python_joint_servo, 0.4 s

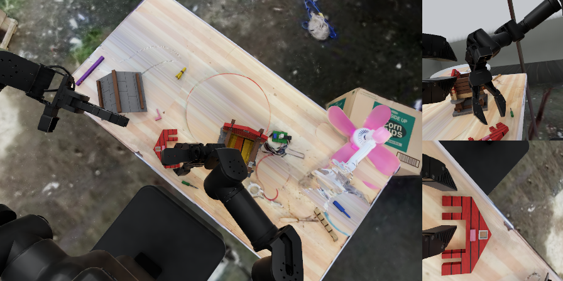R joints -67 -14 88 -86 -14 22 68, 334 149 41, -34 36 -87, 72 69 0, 59. L joints -123 100 -121 -93 -61 -74 41, 327 313 255, 29 -94 -20, 12 25 -96, 26. Camera 342 -12 985, 14 11 -98, 62 -78 0
right.servo_j([-1.170, -0.244, 1.539, -1.495, -0.244, 0.384, 1.193])
right.gripper.move(0.059)
left.servo_j([-2.141, 1.738, -2.119, -1.622, -1.071, -1.289, 0.715])
left.gripper.move(0.026)

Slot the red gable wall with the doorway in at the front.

right.servo_j([-1.149, -0.223, 1.555, -1.472, -0.230, 0.372, 1.174])
right.gripper.move(0.060)
